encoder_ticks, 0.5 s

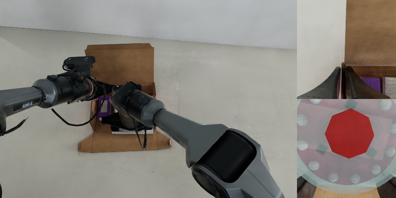R joints 50 131 -102 -6 58 45, 325 55 31, 14 1 -99, 13 -99 1, 69. L joints -22 111 -62 40 23 -63, 424 195 64, 51 7 -86, 13 -99 0, 5. Camera 21 -21 713, 51 5 -86, 9 -100 0
2621,3542,884,1980,2713,2564,69,1797,3306,1347,2505,2306,1332,5

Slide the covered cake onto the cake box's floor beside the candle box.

2615,3550,881,1982,2716,2559,70,1797,3306,1347,2505,2306,1332,0
